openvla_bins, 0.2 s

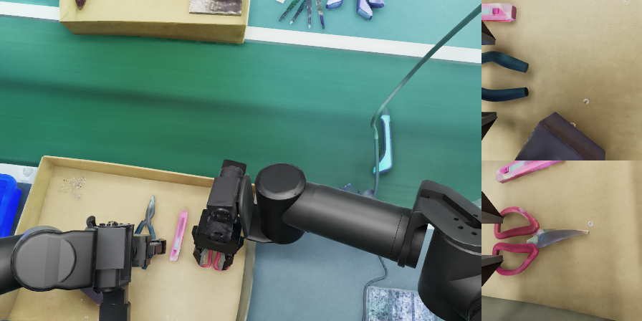R -56 196 811, -17 68 71, 97 24 0, 33. L -204 171 829, 0 11 99, -100 -3 1, 69. Camera 860, 0 -34 -94

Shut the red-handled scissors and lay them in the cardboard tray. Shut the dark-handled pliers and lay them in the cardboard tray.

134 121 107 128 127 128 100 124 120 108 128 128 128 171
